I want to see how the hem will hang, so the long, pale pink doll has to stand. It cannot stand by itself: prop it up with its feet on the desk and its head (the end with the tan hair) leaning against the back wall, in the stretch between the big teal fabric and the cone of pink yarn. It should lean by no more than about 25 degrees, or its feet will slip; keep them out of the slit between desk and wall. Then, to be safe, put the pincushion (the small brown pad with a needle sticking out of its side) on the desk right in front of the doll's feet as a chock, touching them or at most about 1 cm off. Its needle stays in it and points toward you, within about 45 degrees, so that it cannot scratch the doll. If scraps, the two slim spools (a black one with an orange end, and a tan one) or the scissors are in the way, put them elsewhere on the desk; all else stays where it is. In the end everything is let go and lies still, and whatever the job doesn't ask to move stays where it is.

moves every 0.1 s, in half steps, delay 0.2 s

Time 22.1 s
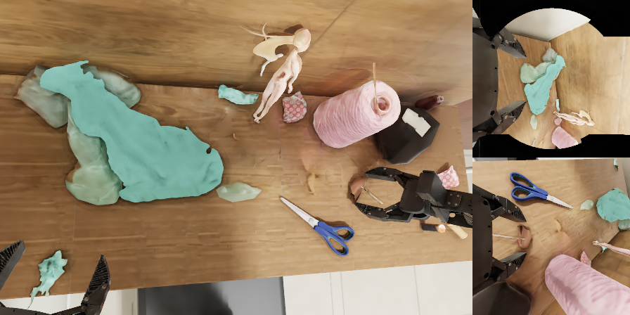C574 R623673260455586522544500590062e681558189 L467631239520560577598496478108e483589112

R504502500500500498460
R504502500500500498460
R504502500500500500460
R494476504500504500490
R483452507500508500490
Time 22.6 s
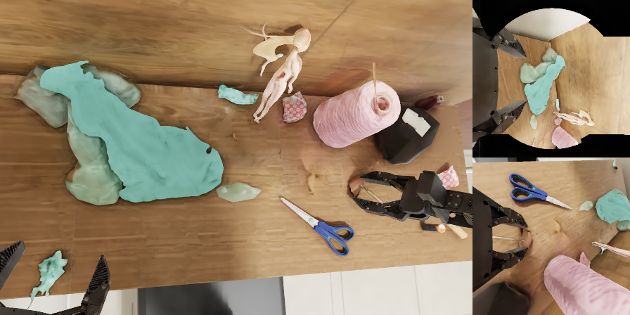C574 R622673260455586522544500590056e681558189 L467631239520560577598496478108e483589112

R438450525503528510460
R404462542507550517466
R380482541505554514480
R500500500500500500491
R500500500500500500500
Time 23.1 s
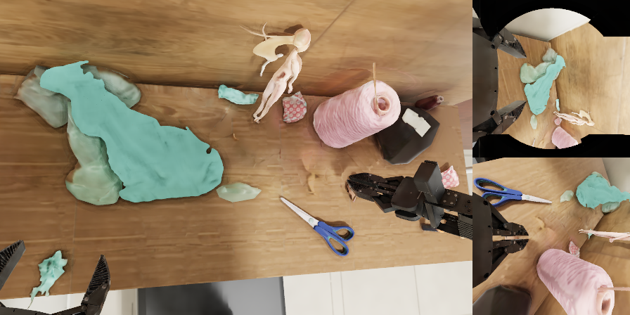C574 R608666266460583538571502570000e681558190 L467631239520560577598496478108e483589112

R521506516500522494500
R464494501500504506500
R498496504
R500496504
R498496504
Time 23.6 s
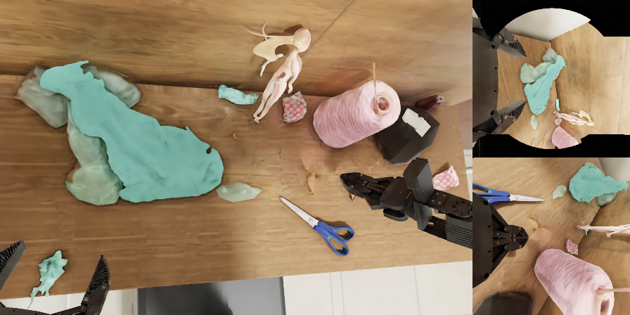C574 R608666266460584537571503570000e681561191 L467631239520560577598496478108e483589112

R508494501502494498540
R520492496500488498540
R539494487500480496540
R552496482500476494540
R560502479499474492540
R558504477498474494539
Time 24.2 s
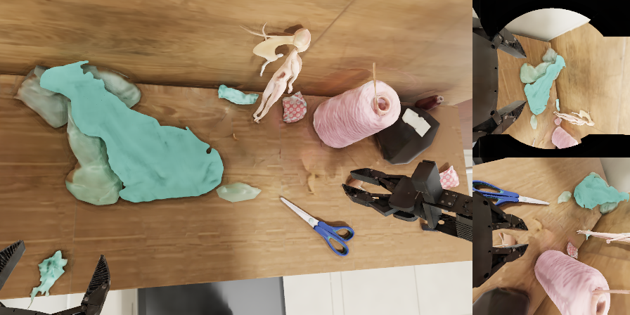C574 R614664263456584531560501580048e682557190 L467631239520560577598496478108e483589112

R550508482500480494525
R541514483500484494513
R515520491498490498505
R500526500
R486528505
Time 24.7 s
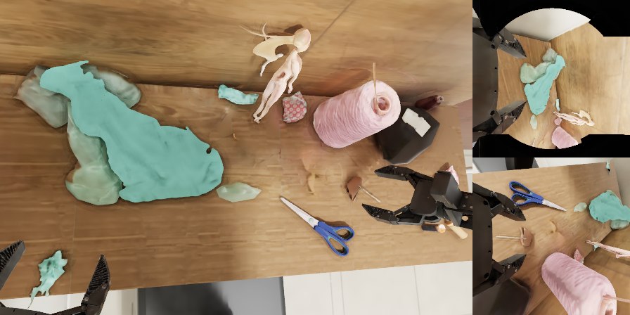C574 R624666260455586523545499589088e682553187 L467631239520560577598496478108e483589112

R488528503
R492522503
R494518502
R496514502
R498512500
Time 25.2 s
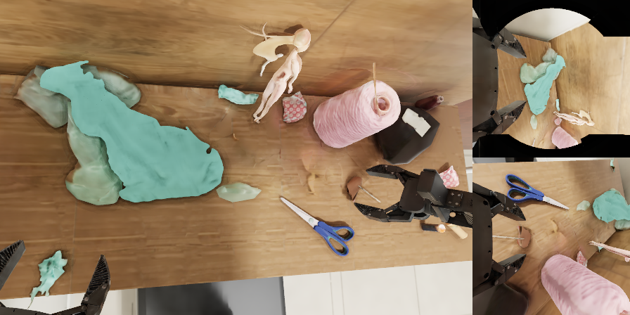C574 R620671261455586523545500589088e681558189 L467631239520560577598496478108e483589112

R500508498
R502506498
R502504498
hold
hold
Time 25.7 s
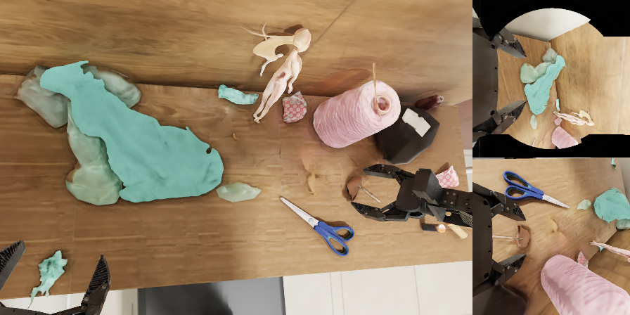C574 R620673261455586523545500589088e681559190 L467631239520560577598496478108e483589112

hold
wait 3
R502504496500494500487
R505506492500488498487
R505504492498492498490
hold
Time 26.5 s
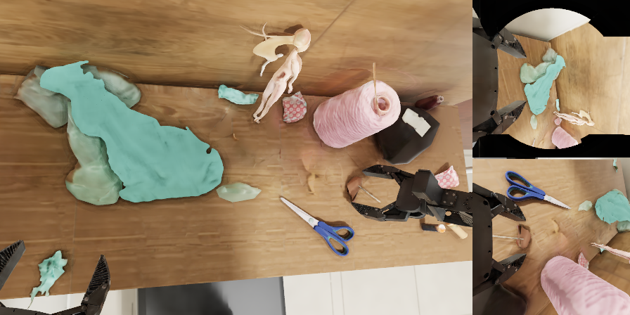C574 R621674261455587521541499591079e681560190 L467631239520560577598496478108e483589112

hold
hold
hold
R500498502500500500460
R500498502500500500460
R492476505500502502460
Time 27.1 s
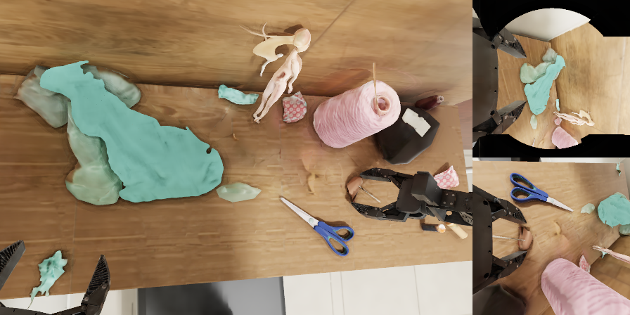C574 R621673260454587520540500592061e681559190 L467631239520560577598496478108e483589112

R490454503500506500460
R448452518504526506460
R415460533505546512469
R385480533503554516484
R377490538505558514500
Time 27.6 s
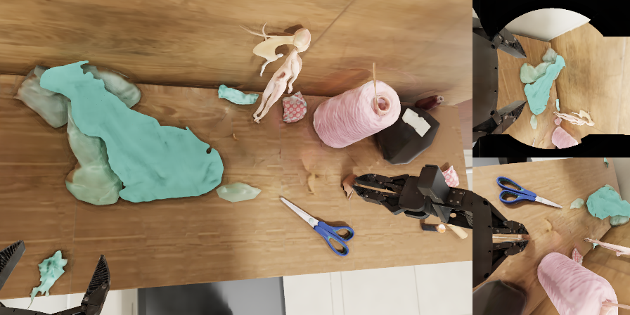C574 R612666264456585530558501582004e680561191 L467631239520560577598496478108e483589112

R375498538503556508500
R375504532500552504500
R371506536496550502500e400650548
R372508540492552499500e368656546
R377508536490552499500
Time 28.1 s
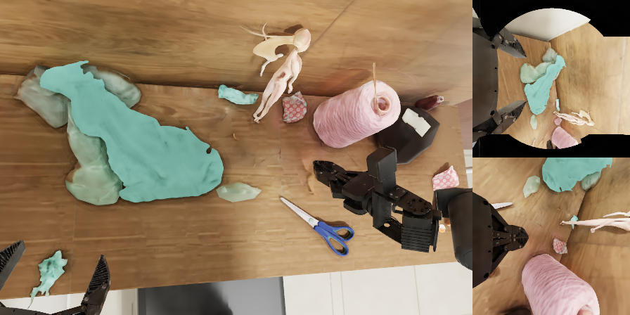C574 R584665276476582552591501541000e666583202 L467631239520560577598496478108e483589112

R385510535490546497500
R409506529492534499500
R430504520492526499500
R467504511496514500500
R484500503
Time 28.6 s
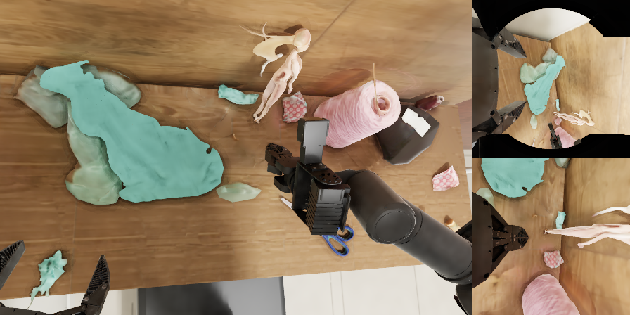C574 R561667284499586550600499504000e637607212 L467631239520560577598496478108e483589112

R504502502
R504502500
R504502500
hold
hold
hold
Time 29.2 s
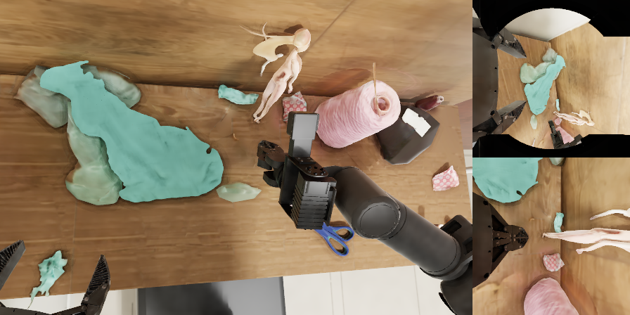C574 R559667284499587550600500503000e636606212 L467631239520560577598496478108e483589112

hold
R521496486500484500540
R542490471502468502540
R573486460500454500540
R588484449498444500540
R608482453498442498540
R614482455496442496537
R615486463493448491523e583404465
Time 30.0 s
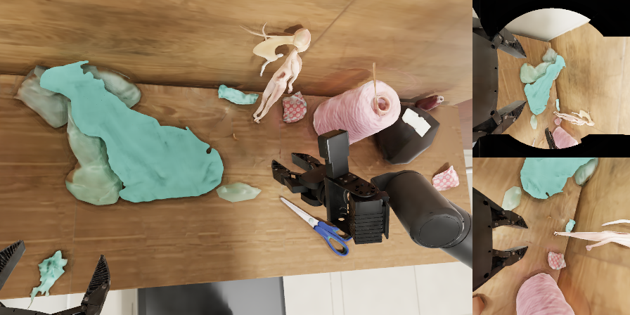C574 R575665273475587542589503545063e658592208 L467631239520560577598496478108e483589112

R615488469491452489511e561416467
R609490473491454487500
R611494473489456481500
R602496478492462479500
R596498484491466481500
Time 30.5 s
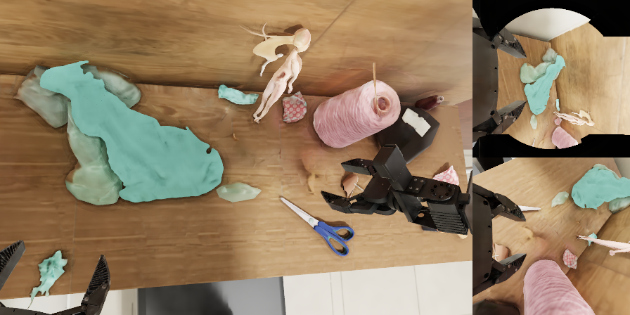C574 R604664264469593520559502580085e675571200 L467631239520560577598496478108e483589112

R573500486493474485500
R557500491495482488500
R527500494496490494500
R506500498
hold
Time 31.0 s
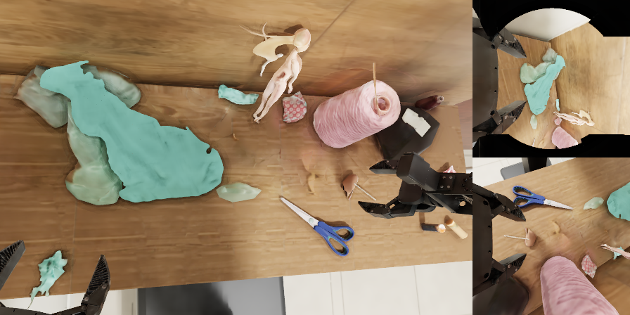C574 R621664261478597510542500591085e678563198 L467631239520560577598496478108e483589112

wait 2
R496516504
R492534505
R488542501
R488542497
R492532499
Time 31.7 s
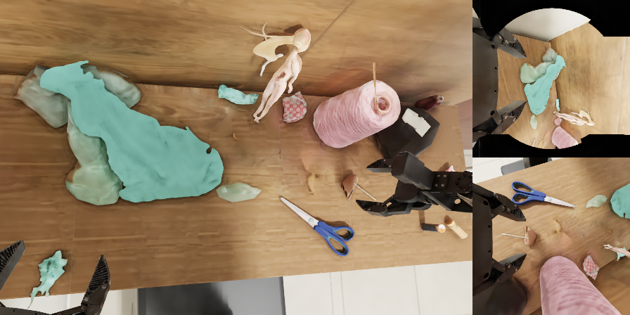C574 R620668262478597510541500591085e678565199 L467631239520560577598496478108e483589112

R494526498
R496518500
R496514498
R498508498
R498504498
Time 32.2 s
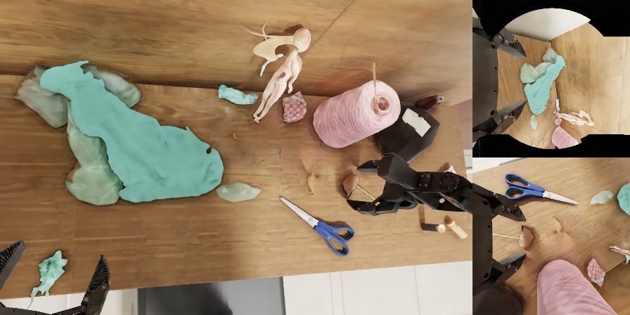C574 R619674262478597510541500591085e676569200 L467631239520560577598496478108e483589112

hold
hold
R500504498498500494460
R500506498497500488460
R492500501498500494460
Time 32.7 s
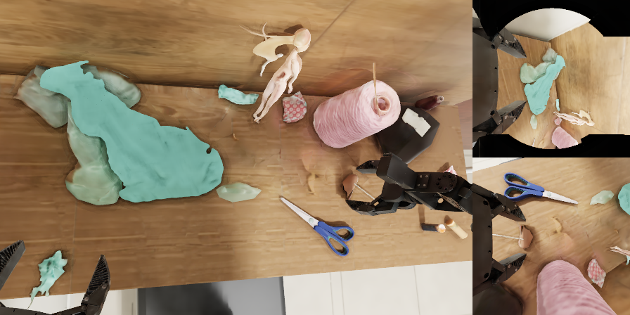C574 R619675261481598508542500591070e675570201 L467631239520560577598496478108e483589112

R496502506500500498460
R502502504500500498460
R502500502500500498460
R502502500502500498460
hold
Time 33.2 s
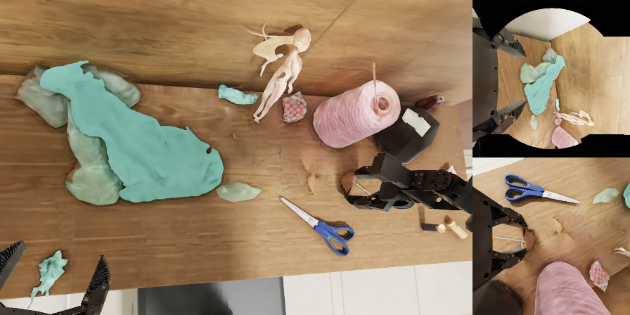C574 R618674261482598507541500591056e674571202 L467631239520560577598496478108e483589112

hold
R502502498
R502502498
R502502498
R502502498498500500525
R502502498498500500525
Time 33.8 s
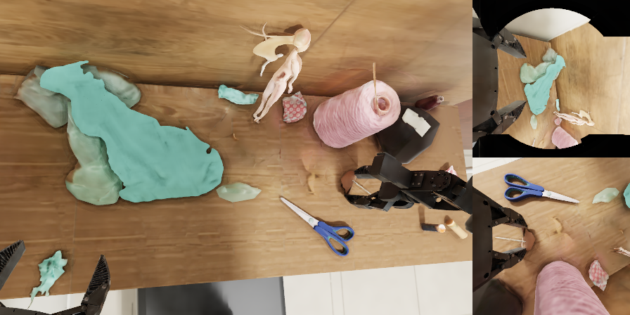C574 R618674262483598508541499591056e674571202 L467631239520560577598496478108e483589112

R502504498500502500522
R500500500500500500509
hold
hold
hold
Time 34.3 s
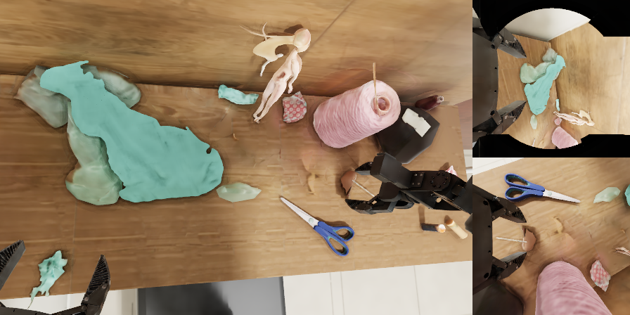C574 R619674261483598508541500591079e674572203 L467631239520560577598496478108e483589112

hold
R493502509
R487504517498498496500
R489506513
R491504507
hold
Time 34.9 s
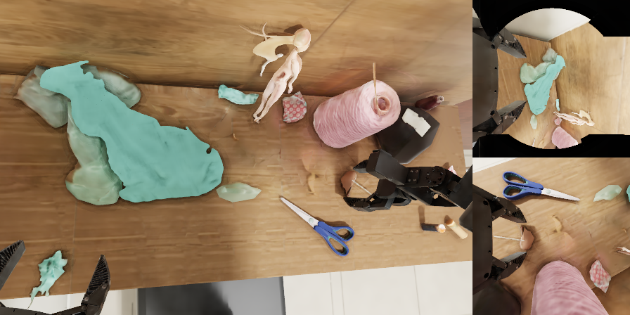C574 R617675264484599507540500592079e673573205 L467631239520560577598496478108e483589112

hold
hold
hold
R498502500500500500460
R498504500500500500460
R498502500500500500460
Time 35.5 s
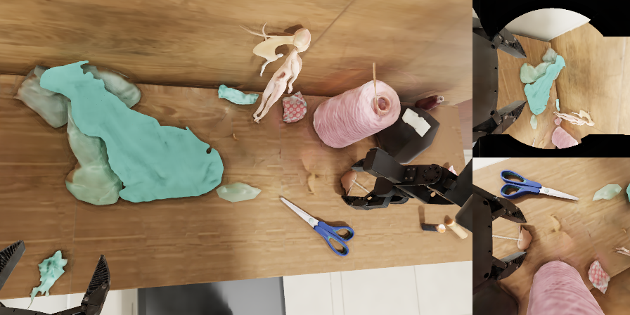C574 R617675264484599507540500591071e672574206 L467631239520560577598496478108e483589112

R500502500500502500460
R500502500500500500460
R500502498500500500460
hold
hold
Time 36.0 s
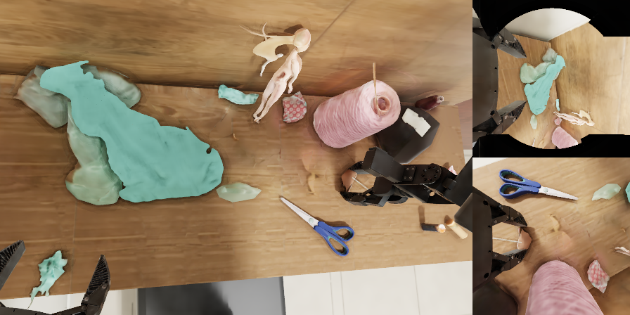C574 R616675264484599507540500591061e672574206 L467631239520560577598496478108e483589112

hold
R500488498
R500474498
R488454503504506506490
R475442506507510513490
R455460510514524521490
R437480513518534530490
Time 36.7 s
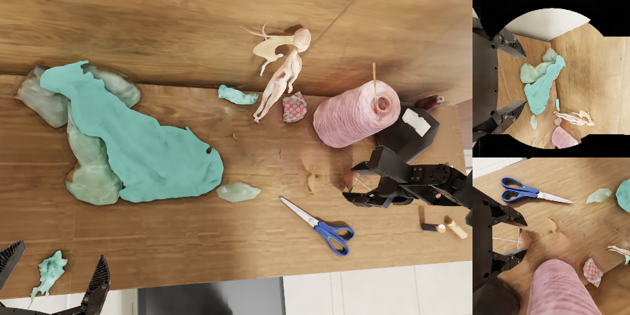C574 R614668264481598509544500590061e673574204 L467631239520560577598496478108e483589112

R423498514512540523490
R418504521507544511490
R403504528503544508490e428614516
R407504533502542506490e415618515
R401506534500546504490
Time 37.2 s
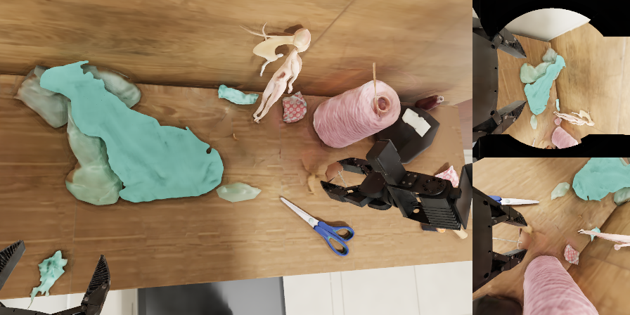C574 R593666271476592531577498564061e663587203 L467631239520560577598496478108e483589112

R395506538500548504490
R389508537500548504490
R395508536498548502490
R405506530496540504490
R416504527496534504490
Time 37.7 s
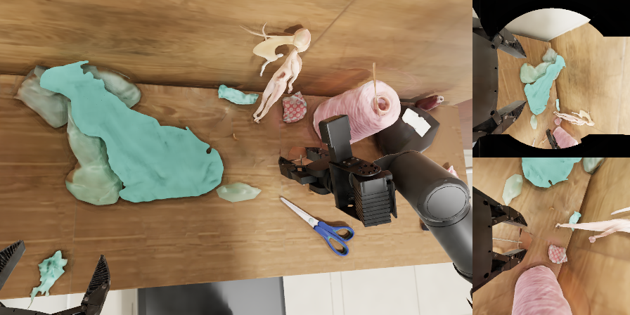C574 R571668280491592539596498528061e640607208 L467631239520560577598496478108e483589112

R440502523498526502490
R448500518498520502490
R477498512500512500490
R490498503e497496510
Re507494509
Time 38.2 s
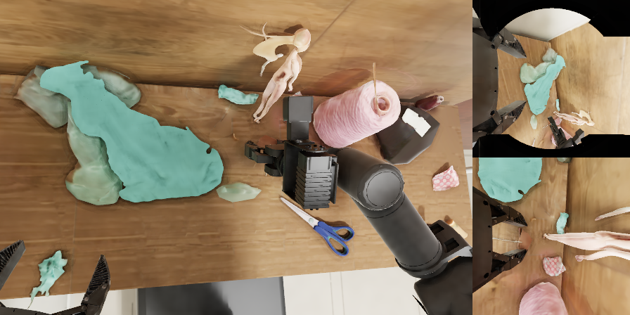C574 R557669285497592538600500507061e622612212 L467631239520560577598496478108e483589112

R502496504
R498494504
R498496502
hold
hold
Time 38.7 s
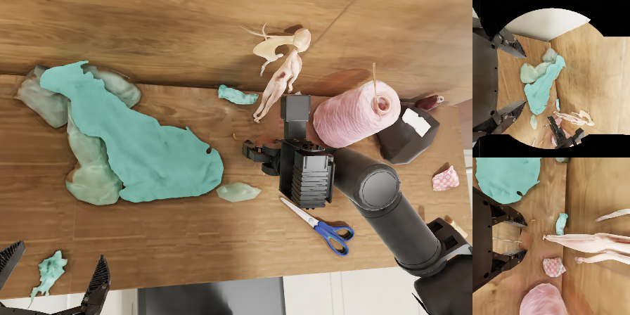C574 R557669285498592538600500507061e621612213 L467631239520560577598496478108e483589112

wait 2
R497508514
R496518526
R498522530
R496522526e498482528
R499516518e504482526
R505512514
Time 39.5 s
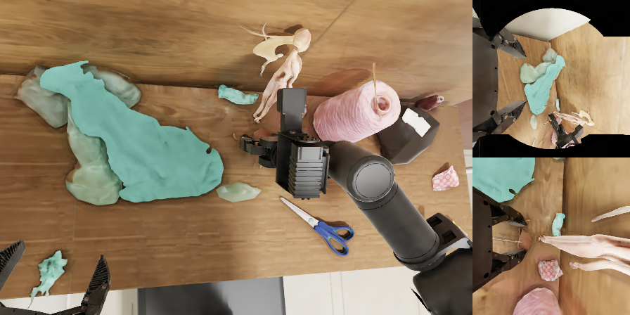C574 R555673291497592539600501507061e620610216 L467631239520560577598496478108e483589112

R503510508
R504506506
R502504504
R500502502e503494508
Re504494506
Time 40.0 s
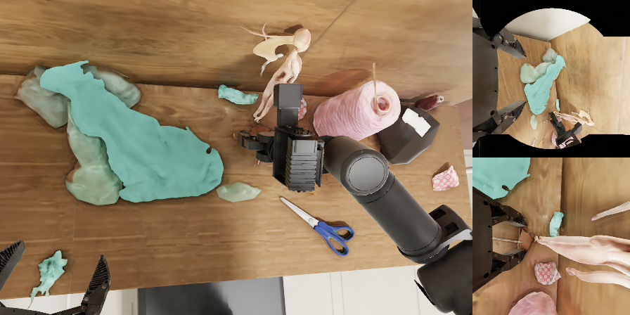C574 R556674292497592539600500507061e621608219 L467631239520560577598496478108e483589112

R504502500
R504502500
hold
hold
hold
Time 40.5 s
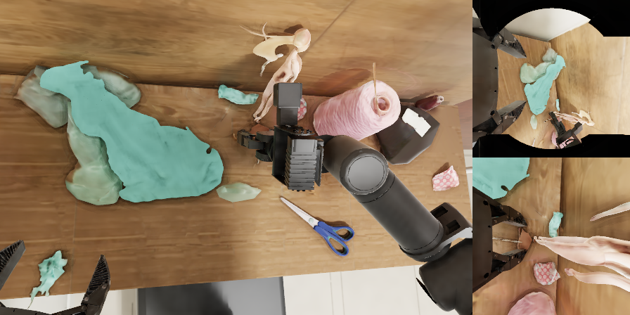C574 R556674292498592539600500507061e621608219 L467631239520560577598496478108e483589112

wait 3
R500500500500500500519
R500500500500500500519
R500500500500500500517
R500500500500500500508
hold
hold
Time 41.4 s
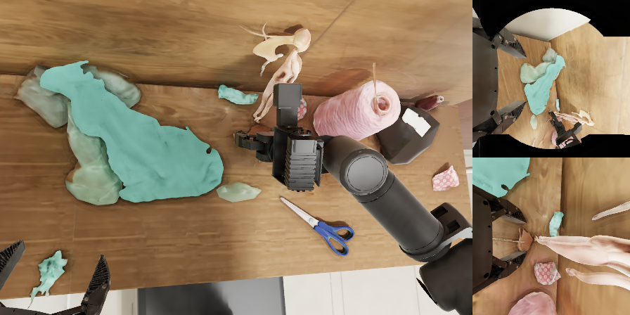C574 R556674292498592539600500507079e621608219 L467631239520560577598496478108e483589112

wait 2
R501480490
R502458480
R501440464510496501500
R502432450516494501500
R505438438520492504500
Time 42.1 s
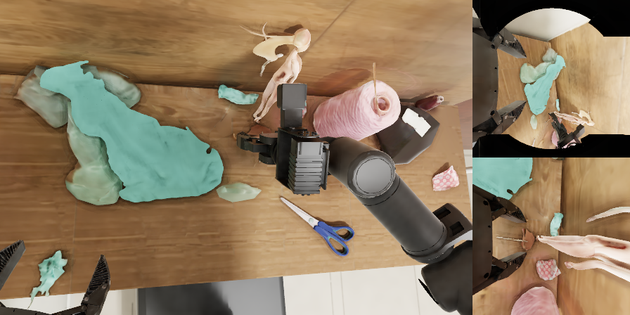C574 R557667289498591541600499507079e625608217 L467631239520560577598496478108e483589112

R507446438522490504500e560506451
R510462445518492501500e551502460
R506470456516494501500
R502486476508496501500
R499498488
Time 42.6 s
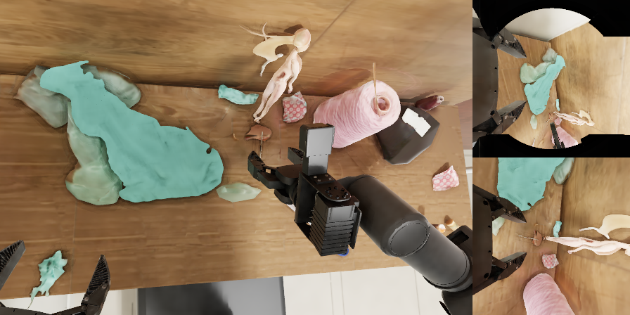C574 R558654277493583556599499513079e635610208 L467631239520560577598496478108e483589112

hold
hold
hold
hold
hold
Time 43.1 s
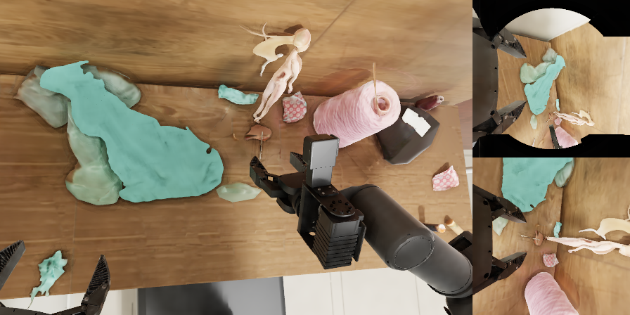C574 R558653275492582556599499514079e637610206 L467631239520560577598496478108e483589112

hold
hold
hold
hold
hold
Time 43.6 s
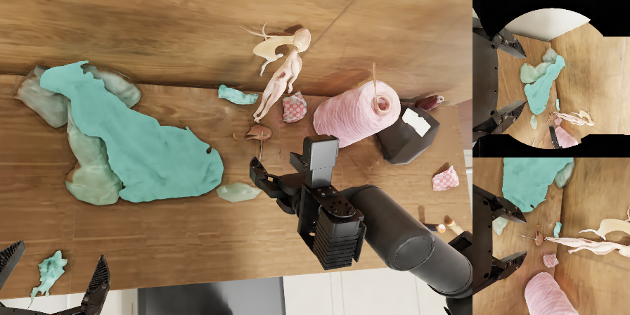C574 R558653275492582556599499515079e637610206 L467631239520560577598496478108e483589112

hold
hold
hold
hold
hold
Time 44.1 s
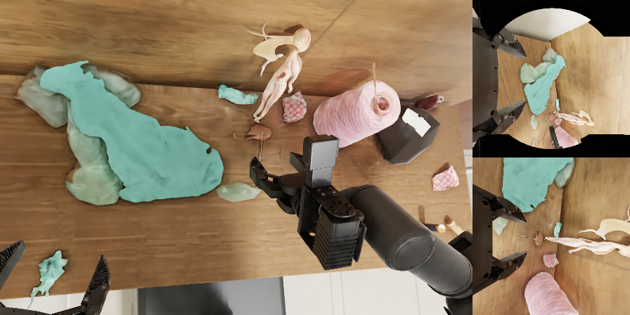C574 R558653275492582556599499514079e637610206 L467631239520560577598496478108e483589112

done
